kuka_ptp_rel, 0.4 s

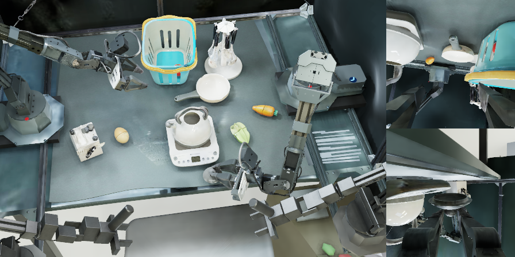R joints 64 41 8 -80 82 141, -295 -92 57, 45 86 -24, -88 47 2, 19. L joints 0 -19 57 -18 -7 10, 17 91 158, 4 -85 -53, 99 12 -11, 63. Camera -985 67 1247, 58 -8 -81, -14 -99 0

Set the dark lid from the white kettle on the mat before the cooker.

R: PTP_REL {A1 0.04, A2 1.77, A3 -0.30, A4 -0.15, A5 -0.22, A6 1.47}
R: GRIP(0.0)
